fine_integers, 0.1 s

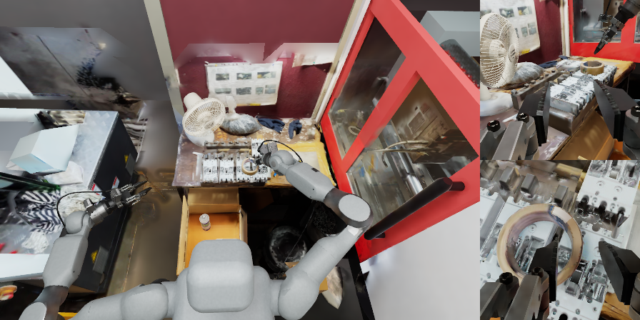R 669 -168 174, 54 20 -82, 34 -94 0, 37. L 458 353 282, 60 -80 -7, -80 -60 0, 37. Camera -83 -27 1283, 56 -3 -83, -2 -100 3
66899,-16828,17419,-28510,-4991,-9044,3711,45841,35313,28181,17321,-8665,16151,3687

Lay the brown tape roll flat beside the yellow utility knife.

67389,-16687,15302,-28506,-5007,-9027,3786,45819,35304,28176,17328,-8663,16140,3824
